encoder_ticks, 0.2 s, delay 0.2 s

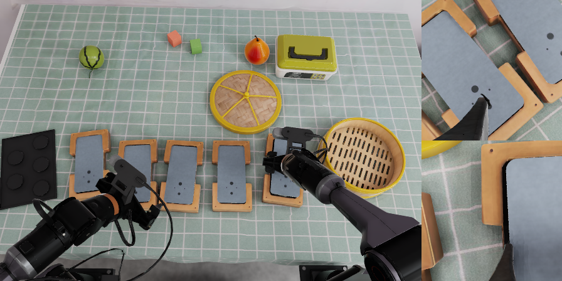R joints 25 92 -44 -22 30 54, 307 -219 45, 39 -8 -92, -16 -99 2, 73. L joints -38 58 -34 6 38 -7, 198 151 132, 41 -31 -86, -61 -79 0, 95. Camera 9 -4 872, 40 -1 -91, -1 -100 1
2331,3091,1545,1798,2394,2664,73,1611,2709,1661,2115,2481,1971,95

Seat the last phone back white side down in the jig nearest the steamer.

2338,3101,1544,1789,2389,2683,62,1611,2709,1661,2115,2480,1971,95
